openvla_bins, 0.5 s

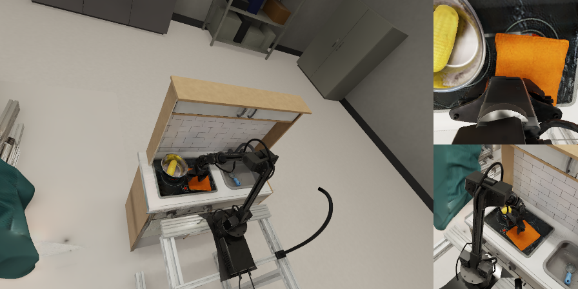R -98 147 1023, -42 58 70, 87 5 49, 49. Camera 916, 41 -61 -68

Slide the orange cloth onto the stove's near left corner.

117 134 128 130 127 129 226
